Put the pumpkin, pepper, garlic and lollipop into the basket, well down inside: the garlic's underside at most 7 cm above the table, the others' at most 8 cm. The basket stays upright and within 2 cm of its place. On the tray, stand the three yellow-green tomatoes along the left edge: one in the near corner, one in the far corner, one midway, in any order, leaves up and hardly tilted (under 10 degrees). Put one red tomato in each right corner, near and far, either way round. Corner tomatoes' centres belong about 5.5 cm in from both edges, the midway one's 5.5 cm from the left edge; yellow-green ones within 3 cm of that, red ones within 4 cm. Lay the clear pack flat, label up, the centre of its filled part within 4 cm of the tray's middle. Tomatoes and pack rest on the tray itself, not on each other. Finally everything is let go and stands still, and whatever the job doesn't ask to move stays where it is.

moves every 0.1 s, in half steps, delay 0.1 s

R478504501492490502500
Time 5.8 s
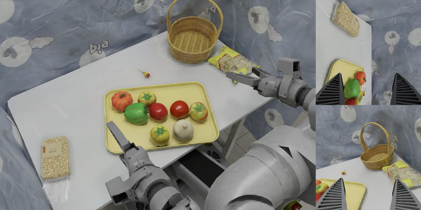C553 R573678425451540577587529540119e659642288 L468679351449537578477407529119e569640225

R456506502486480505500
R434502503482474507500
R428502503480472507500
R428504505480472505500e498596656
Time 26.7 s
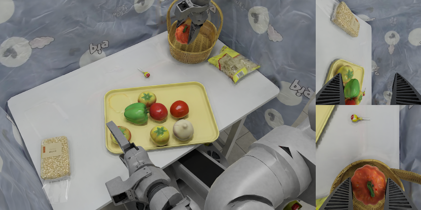C553 R525693490479594527452466581084e609589423 L468679351449537578477407529119e569640225

R507568518506486498500
R502560506504490500500
R502550504502492500500
R502532502
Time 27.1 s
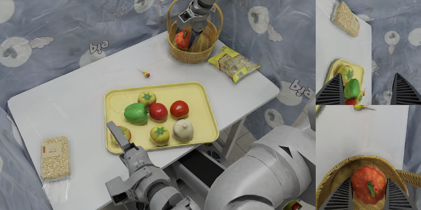C553 R526704494477593529445463575084e608596423 L468679351449537578477407529119e569640225

R500526500
R498526500
R498526498
R496522498
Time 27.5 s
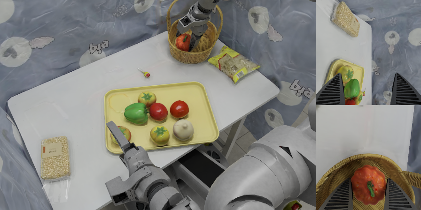C553 R527710494478593529444464575084e608599423 L468679351449537578477407529119e569640225

R496518498
R496516498
R496514498
R494514498
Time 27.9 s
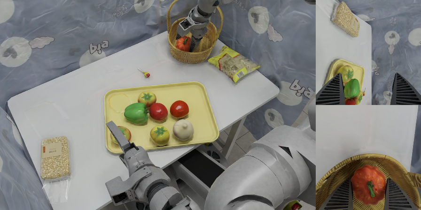C553 R527712494478593529444464575084e607601423 L468679351449537578477407529119e569640225

R494514500
R494508498
R494502498500498502517
R494502498500498500517
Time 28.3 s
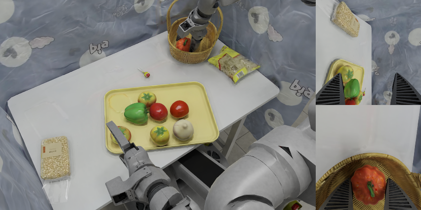C553 R527714495478593529444464575086e607602423 L468679351449537578477407529119e569640225

R494502496500498500511
R494502496
R496502496
R496502496
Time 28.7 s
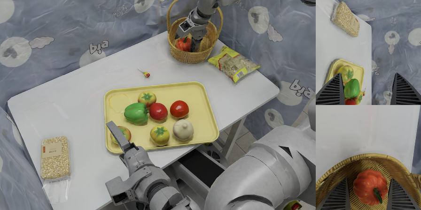C553 R527714495478593529444463574099e607602423 L468679351449537578477407529119e569640225

R496502498
R496500498
hold
hold
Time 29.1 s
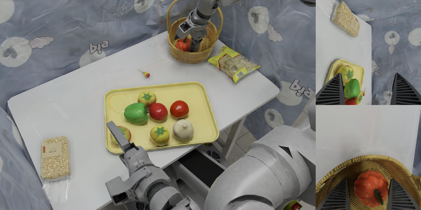C553 R526715494478593529444464574100e607601423 L468679351449537578477407529119e569640225

hold
R500472500
R500446500
R498412492
R495394484
R489410470
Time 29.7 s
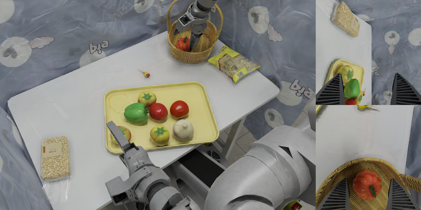C553 R525703492477593528443464574100e609595423 L468679351449537578477407529119e569640225

R484436463
R482466449500502500495e510476498
R478480443500502500495e506486498
R479492437500502500492
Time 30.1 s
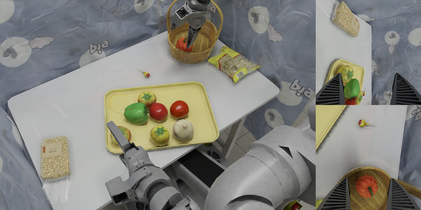C553 R520692483477593529443463574096e610587423 L468679351449537578477407529119e569640225

R479494437500502500494
R479496435500500500495
R479498435
R481500433
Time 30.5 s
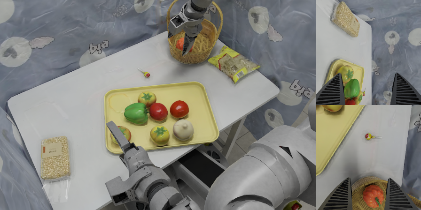C553 R516692470477593529444463574087e610584422 L468679351449537578477407529119e569640225

R483500433500502500500
R485502433496516498500
R487504434492526496500e458520500
R493512434490532496500e452532500
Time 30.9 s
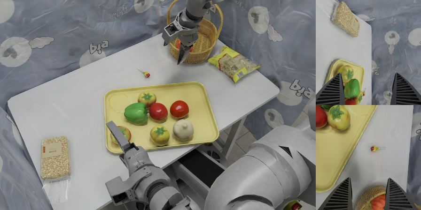C553 R511690456478593528449464579087e605584422 L468679351449537578477407529119e569640225

R499520434486536497500
R500518438486536497500
R498516440488536496500
R500518438488538496500
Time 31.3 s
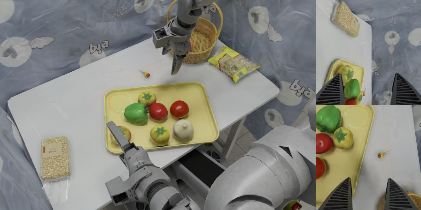C553 R507691443485596524471472591087e596590421 L468679351449537578477407529119e569640225

R500520438486538499500e460526492
R502522438486536501500e472512491
R492510444490536502500
R486510443490536504500
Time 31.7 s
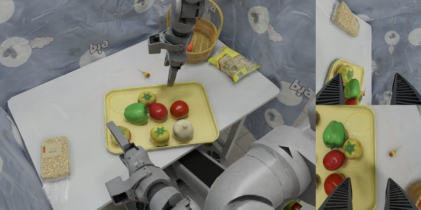C553 R506694430490598518497481598087e588595420 L468679351449537578477407529119e569640225

R484512443488536506500
R486512445490536506500e502472498
R484508445492536508500e504470500
R480506451494532508500
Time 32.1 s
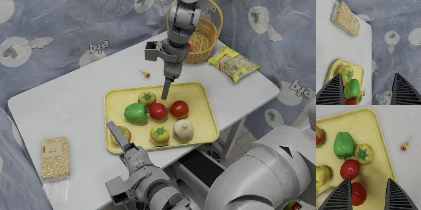C553 R502697416489599512527492596087e588594419 L468679351449537578477407529119e569640225

R486512459494526506500
R491512466496522506500
R499510480496514502500
R502514488498508500500e496480496
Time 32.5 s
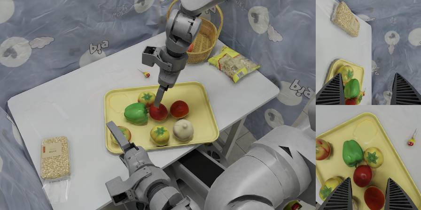C553 R499698410487599510540496591087e588592419 L468679351449537578477407529119e569640225

R502520488498506500500e494478494
R493510486
R498510488500504500500
R500510490
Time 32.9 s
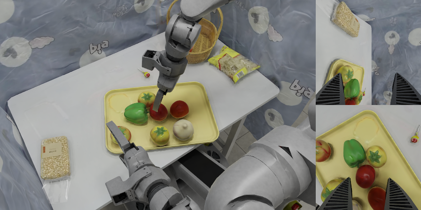C553 R498701408486599510544497590087e587590419 L468679351449537578477407529119e569640225

R502512492498504500500
R506514490e498490498
R506514490e496488496
R498506492500502500500
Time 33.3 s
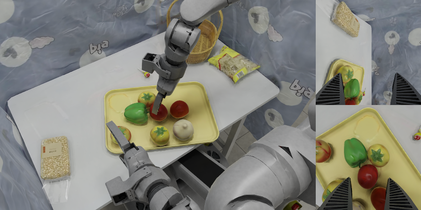C553 R498703406486599510546498589087e587590419 L468679351449537578477407529119e569640225

R502504496
R506504498
R506504500
R506502502
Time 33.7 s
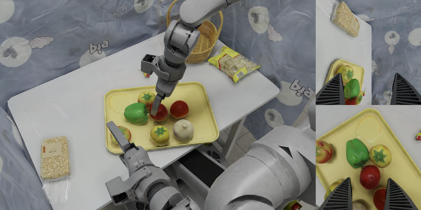C553 R497703405486599509546498589087e586589418 L468679351449537578477407529119e569640225

R506502502
R506502502
R504502502
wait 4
R498518502
R498534504
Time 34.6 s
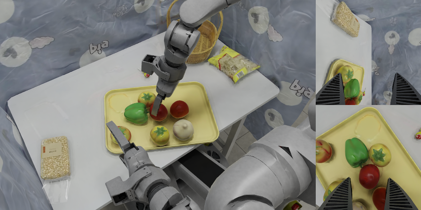C553 R498704405486599510547498588087e586590418 L468679351449537578477407529119e569640225

R494550504
R492556502
R494554500
R494548498
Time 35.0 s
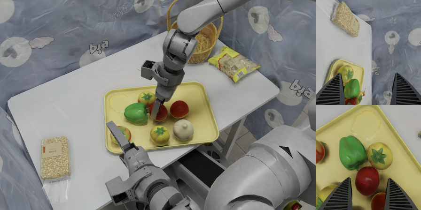C553 R497713407486599510547497588087e584595418 L468679351449537578477407529119e569640225

R496530496498500500495
R498514496498500500495
R498504498500500502492
R498504498500500500492
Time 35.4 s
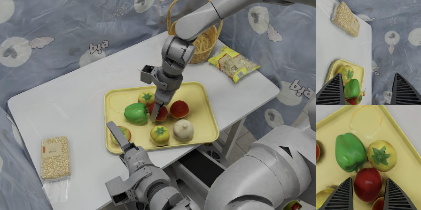C553 R497717407486599510547498588080e583598418 L468679351449537578477407529119e569640225

R500504498500500500492
R502504500500500500492
R502502498500500500492
R500502500500500500492
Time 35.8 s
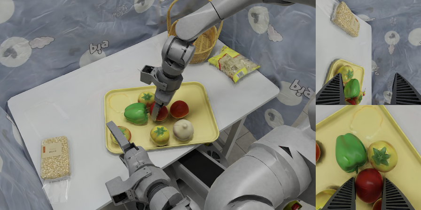C553 R496717407486599510547498588068e583598418 L468679351449537578477407529119e569640225

R500502500500500500495
R500502498500500500495
R504474498500500500506
R506448498
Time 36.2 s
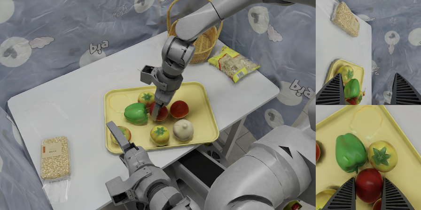C553 R497717407486599510547498588067e584597418 L468679351449537578477407529119e569640225

R512426508
R519416517
R513444514
R498474506
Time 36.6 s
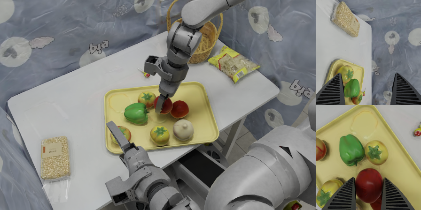C553 R501706408487599510547498588067e588591419 L468679351449537578477407529119e569640225

R496492500
R496492498
R496492498
R496492498
R496496500
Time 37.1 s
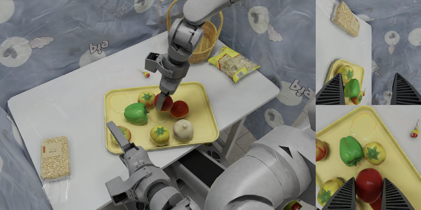C553 R501704408486599510547498588067e589589419 L468679351449537578477407529119e569640225

R498498500
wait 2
R514488511
R529478523
R543478534
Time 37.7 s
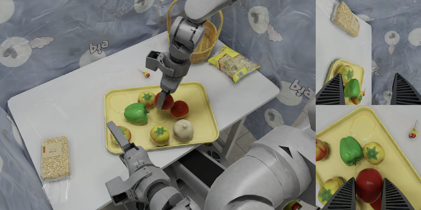C553 R502702409486599510547498588067e591588420 L468679351449537578477407529119e569640225

R554484540
R558492542
R558496544
R558500544
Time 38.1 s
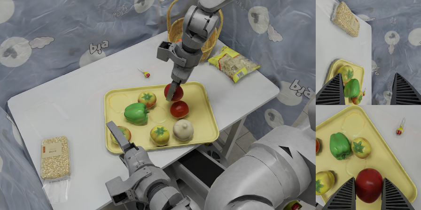C553 R512699417486598510547498588067e601586421 L468679351449537578477407529119e569640225

R558504542
R558510542
R556514542e554526504
R554526538e550536504
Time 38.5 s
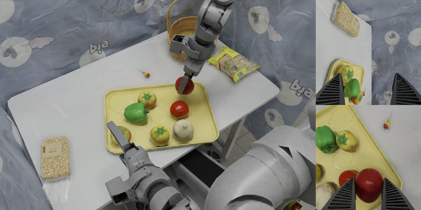C553 R522699426486598511547497588067e612587422 L468679351449537578477407529119e569640225

R551540532
R531530513
R520536507
R518546509
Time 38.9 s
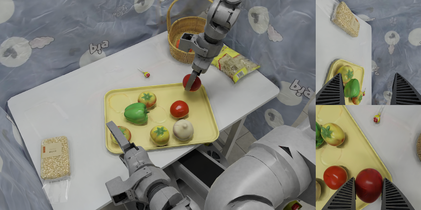C553 R529704432485598510547497588067e619592423 L468679351449537578477407529119e569640225

R518548509
R512530504
R506526502
R502528502
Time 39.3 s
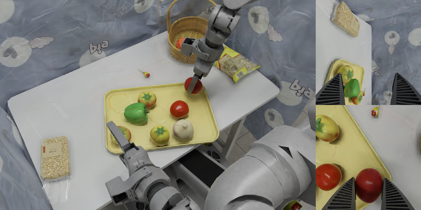C553 R531710434486598510547498588067e619595423 L468679351449537578477407529119e569640225

R504530500
R504526498
R504524498
R504522500
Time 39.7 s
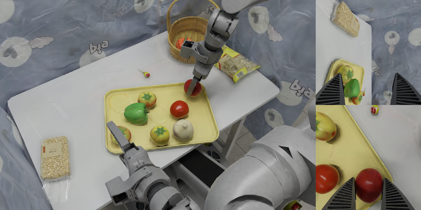C553 R531713434486598510547498588067e619597423 L468679351449537578477407529119e569640225

R504520500
R504520500e500520500
R504520500e500520500
R506516500498500498517
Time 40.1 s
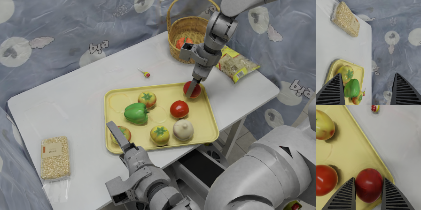C553 R531716434486598510547498588067e618599423 L468679351449537578477407529119e569640225

R504508500500500498517
R500504498500500500511
R500504498
R500504496
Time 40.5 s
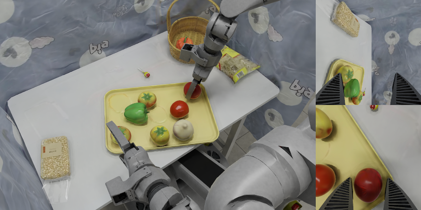C553 R531717434486599510547497588083e618600423 L468679351449537578477407529119e569640225

R500504496
R500504498
hold
hold
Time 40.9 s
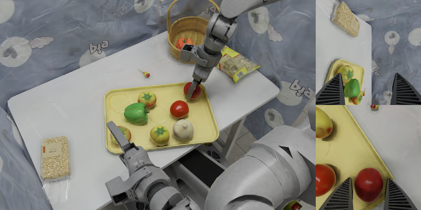C553 R531717434486599510547498588083e619600423 L468679351449537578477407529119e569640225

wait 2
R504476498
R508452496
R504428490500500496500
R497416480498500492500
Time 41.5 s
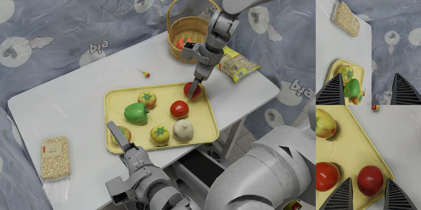C553 R532712432487599509547499588083e619597423 L468679351449537578477407529119e569640225

R483432469498498492500
R473452465500498490500e450476500
R466472457498498488506e436484499
R466488451496498488506
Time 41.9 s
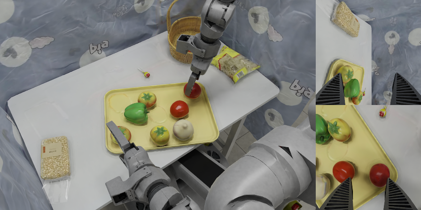C553 R528700425493600506547498588084e613591423 L468679351449537578477407529119e569640225

R481498471498498494500
R483500477500498494500
R479500471498500492500e452480490
R475500471498500494500e447476488
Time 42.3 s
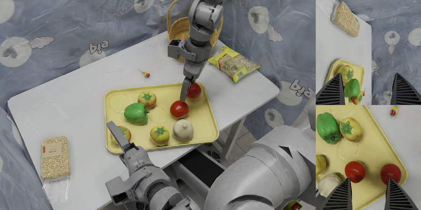C553 R524700417498600503546498589088e603589422 L468679351449537578477407529119e569640225

R483496487
R488498490
R490504490502502498500
R492506490e474488491
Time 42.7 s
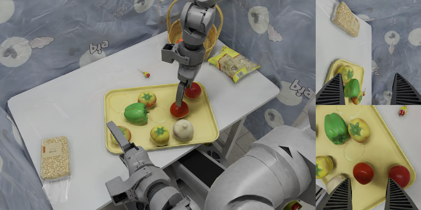C553 R520700412499600502546498589088e597586421 L468679351449537578477407529119e569640225

R494506492500500496500
R492500494
R494500496
R496502494
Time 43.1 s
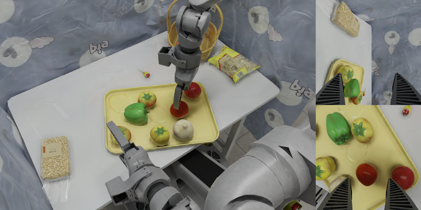C553 R518701410501600502546498589088e593585420 L468679351449537578477407529119e569640225

R496502492
R496504494e488490494
Re490490494
hold
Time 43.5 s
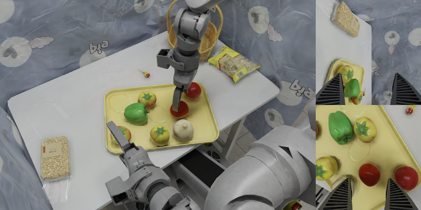C553 R517702409501600502546498589088e591584419 L468679351449537578477407529119e569640225

R500496504
R502498504
R500498504
hold
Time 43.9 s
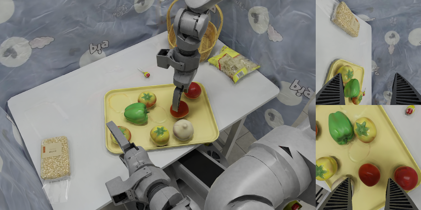C553 R517702409501600502546498589088e591584419 L468679351449537578477407529119e569640225

hold
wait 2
R500520500500496498500
R500542500500492500500
R504560498500492498500
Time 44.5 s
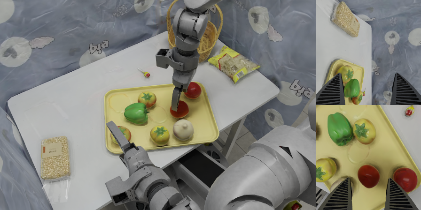C553 R517704410501600503545497589088e590585419 L468679351449537578477407529119e569640225

R504564494498494498500
R502560494
R504556494e500550504
R502534496500500500495e504534504
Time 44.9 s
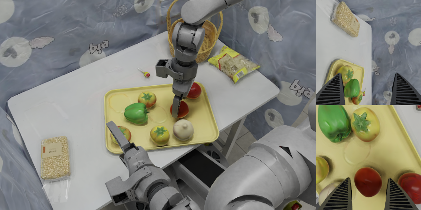C553 R517715409502600502542497591088e588592419 L468679351449537578477407529119e569640225

R502514496500500500495
R498504500500500502492
R498502498500500500492
R498502496500500500492
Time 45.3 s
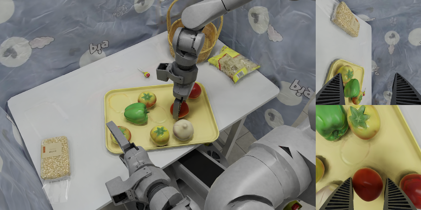C553 R518718410502600502542497591078e589595420 L468679351449537578477407529119e569640225

R498500496500500500492
R500500498500500500492
R500500498500500500492
R500500498500500500495
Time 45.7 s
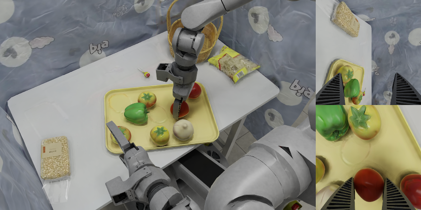C553 R517718409502600503542497591072e588596420 L468679351449537578477407529119e569640225

R500500498500500500506
R500486500
R500472500
R502446500
